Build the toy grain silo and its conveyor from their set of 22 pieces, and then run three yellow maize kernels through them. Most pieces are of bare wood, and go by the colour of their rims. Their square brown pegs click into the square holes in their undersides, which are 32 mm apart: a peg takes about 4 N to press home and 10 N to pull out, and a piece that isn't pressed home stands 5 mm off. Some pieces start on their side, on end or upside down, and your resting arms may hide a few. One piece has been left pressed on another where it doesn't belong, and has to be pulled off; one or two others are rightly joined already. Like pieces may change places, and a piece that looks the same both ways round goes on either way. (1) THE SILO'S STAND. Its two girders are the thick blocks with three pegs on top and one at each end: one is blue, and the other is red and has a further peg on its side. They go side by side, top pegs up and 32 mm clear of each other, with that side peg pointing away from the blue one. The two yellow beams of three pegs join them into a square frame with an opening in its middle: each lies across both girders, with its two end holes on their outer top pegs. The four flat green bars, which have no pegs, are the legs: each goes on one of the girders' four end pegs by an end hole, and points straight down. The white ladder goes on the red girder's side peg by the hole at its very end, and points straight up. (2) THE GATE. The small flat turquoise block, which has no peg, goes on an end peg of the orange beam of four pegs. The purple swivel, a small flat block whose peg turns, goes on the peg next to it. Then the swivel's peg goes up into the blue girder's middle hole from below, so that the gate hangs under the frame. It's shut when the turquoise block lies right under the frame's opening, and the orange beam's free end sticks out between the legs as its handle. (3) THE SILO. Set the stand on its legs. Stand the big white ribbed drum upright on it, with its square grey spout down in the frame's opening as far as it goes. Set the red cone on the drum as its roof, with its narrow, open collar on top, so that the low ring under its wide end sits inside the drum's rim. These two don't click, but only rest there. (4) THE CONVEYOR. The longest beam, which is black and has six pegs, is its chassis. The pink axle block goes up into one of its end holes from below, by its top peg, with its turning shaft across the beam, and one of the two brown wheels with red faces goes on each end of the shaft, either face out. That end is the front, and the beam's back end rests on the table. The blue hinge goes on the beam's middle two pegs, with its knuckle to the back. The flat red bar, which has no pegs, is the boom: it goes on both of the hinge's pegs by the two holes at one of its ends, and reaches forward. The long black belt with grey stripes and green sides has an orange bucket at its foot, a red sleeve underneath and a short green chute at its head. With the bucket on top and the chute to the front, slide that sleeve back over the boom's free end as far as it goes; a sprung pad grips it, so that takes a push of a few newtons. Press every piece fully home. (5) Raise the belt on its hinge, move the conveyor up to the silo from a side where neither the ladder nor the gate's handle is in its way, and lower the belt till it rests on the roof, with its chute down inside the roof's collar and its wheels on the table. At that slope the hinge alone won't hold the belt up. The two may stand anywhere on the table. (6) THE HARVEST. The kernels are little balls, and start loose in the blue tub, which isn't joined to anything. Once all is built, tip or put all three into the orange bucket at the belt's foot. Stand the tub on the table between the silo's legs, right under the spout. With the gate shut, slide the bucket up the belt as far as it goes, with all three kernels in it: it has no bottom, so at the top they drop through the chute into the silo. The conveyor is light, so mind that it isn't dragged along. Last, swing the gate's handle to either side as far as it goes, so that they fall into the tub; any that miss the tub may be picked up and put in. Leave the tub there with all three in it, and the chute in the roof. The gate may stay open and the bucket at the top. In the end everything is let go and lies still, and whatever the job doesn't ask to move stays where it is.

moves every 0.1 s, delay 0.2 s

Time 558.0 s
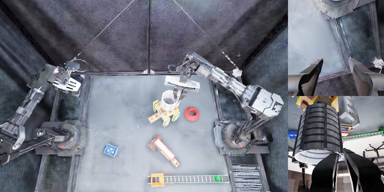C566 R536695327487587453596500474005 L404706344500600498406501534055

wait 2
R501500500
hold
R502499499
R502500498
R503500497
R504500496
R504499495
R504500495
